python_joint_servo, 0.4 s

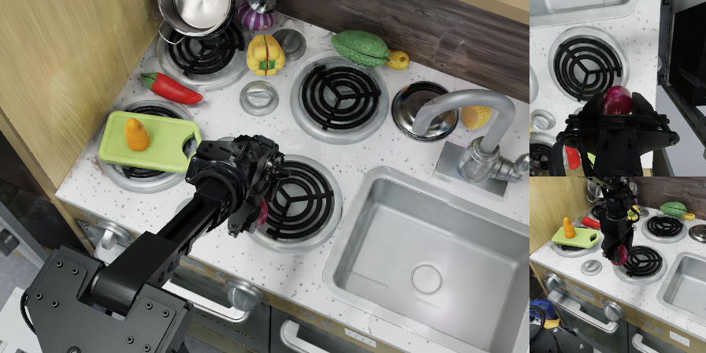R joints 2 3 37 4 48 -86, 266 19 73, 5 2 -100, -100 5 -5, 36. Camera -5 -132 850, 37 19 -91, 45 -89 0
arm.servo_j([0.029, 0.044, 0.641, 0.070, 0.832, -1.508])
arm.gripper.move(0.036)

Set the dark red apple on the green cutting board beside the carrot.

arm.servo_j([0.209, 0.112, 0.513, 0.045, 0.891, -1.347])
arm.gripper.move(0.000)
